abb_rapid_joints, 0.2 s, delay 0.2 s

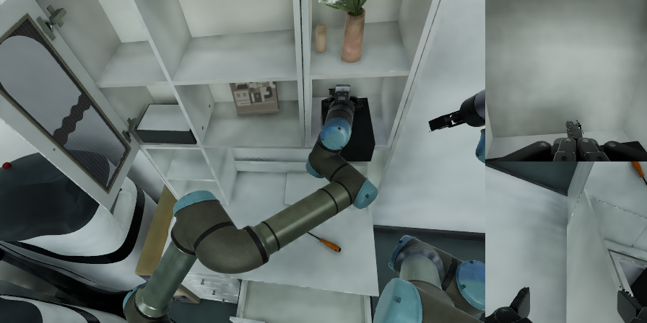R joints 45 -128 110 -95 -70 -41, 374 -500 679, 50 -1 -87, -1 100 -1, 87. L joints 22 -44 53 -162 -54 -200, 621 -307 636, 82 -44 -37, -46 -89 6, 0. Camera -129 45 1388, 61 5 -79, -16 -97 -18
T_ROB_R: MoveAbsJ [44.9,-127.9,110.0,-95.4,-69.8,-40.8], vmax, fine, tool0;
T_ROB_R: g_MoveTo 87.2;
T_ROB_L: MoveAbsJ [22.2,-43.8,52.7,-161.5,-53.8,-200.0], vmax, fine, tool0;
T_ROB_L: g_MoveTo 0.1;

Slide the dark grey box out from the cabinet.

T_ROB_L: MoveAbsJ [22.1,-44.4,50.7,-158.9,-53.8,-200.0], vmax, fine, tool0;
T_ROB_L: g_MoveTo 0.0;
